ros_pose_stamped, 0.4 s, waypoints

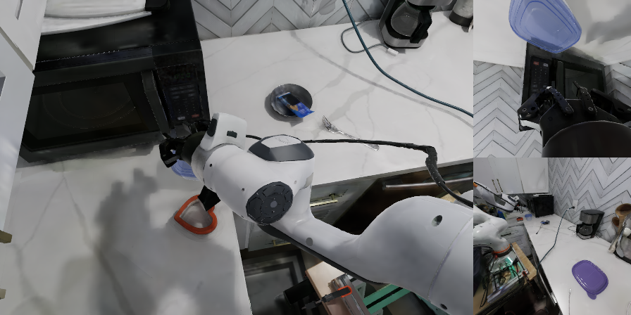R 525 -495 195, 21 -84 -49, 97 24 0, 43. Camera 560 -94 756, -20 -44 -87, -91 42 0
pose: {position: {x: 0.5253, y: -0.4952, z: 0.1949}, orientation: {x: 0.533, y: 0.680, z: -0.309, w: 0.397}}
gripper: {position: 0.0428}

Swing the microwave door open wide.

pose: {position: {x: 0.5451, y: -0.5689, z: 0.1944}, orientation: {x: 0.529, y: 0.686, z: -0.305, w: 0.395}}
gripper: {position: 0.0424}
